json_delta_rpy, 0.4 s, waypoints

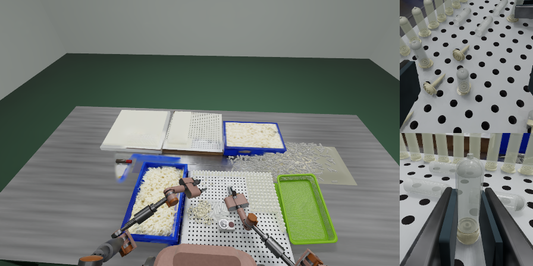R 618 -163 27, 93 29 -21, 30 -95 0, 13. L 591 37 107, 49 -67 -57, -81 -58 -1, 69. Camera -58 7 1268, 71 5 -71, 6 -100 -1

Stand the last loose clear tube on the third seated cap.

{"right": {"position": {"x": 1.8, "y": 2.9, "z": 9.9}, "rotation": {"roll": 0.3, "pitch": 0.2, "yaw": 0.0}, "grip": 0.09}, "left": {"position": {"x": 0.3, "y": 0.2, "z": 0.2}, "grip": 0.90}}
